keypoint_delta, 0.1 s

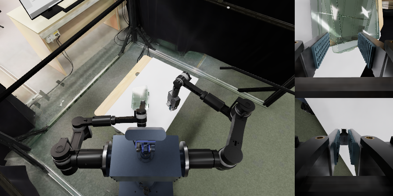R 189 1269 632, 0 100 0, -49 0 87, 12. L -24 1274 668, 3 67 74, -12 -73 67, 45. Camera 1366, 0 87 50, 100 0 0

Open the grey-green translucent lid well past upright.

R500500500497500506503500495 L493489503495497503505503498
